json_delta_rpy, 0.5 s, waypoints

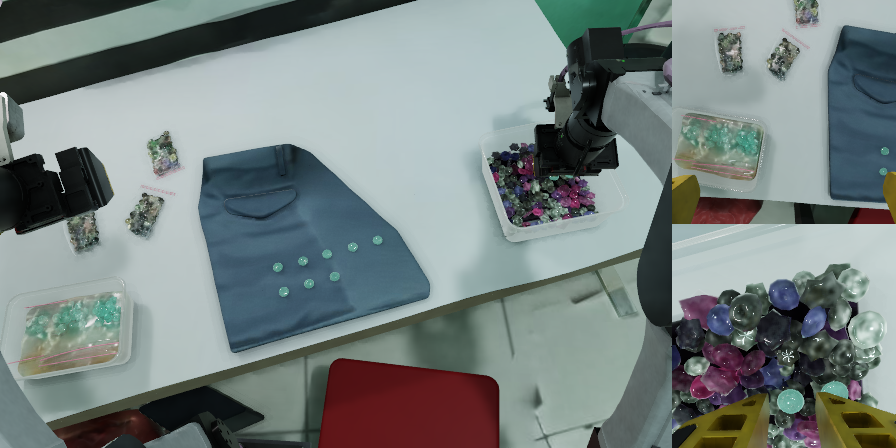R 438 -230 49, 21 1 -98, 1 -100 -1, 23. L 239 372 304, 43 19 -88, 38 -92 -1, 94. Camera 3 -3 725, 45 14 -88, 6 -99 -12

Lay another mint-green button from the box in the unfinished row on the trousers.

{"right": {"position": {"x": -2.9, "y": 0.6, "z": -10.2}, "rotation": {"roll": -0.1, "pitch": 1.7, "yaw": 0.1}, "grip": 0.24}, "left": {"position": {"x": -0.2, "y": -0.1, "z": 0.0}, "rotation": {"roll": 0.0, "pitch": 0.0, "yaw": -0.1}}}
